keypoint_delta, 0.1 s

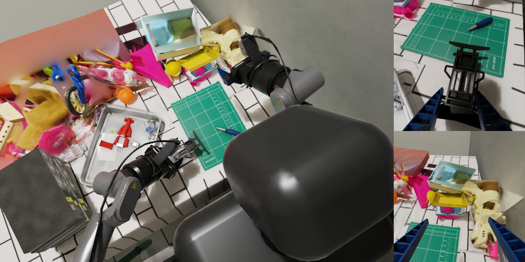R 115 779 456, -47 60 65, 81 0 58, 101. L -76 940 182, 49 73 48, 70 1 -72, 51. Camera 1004, 0 96 27, 100 0 0

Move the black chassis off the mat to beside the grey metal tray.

L490502462466500535521501474
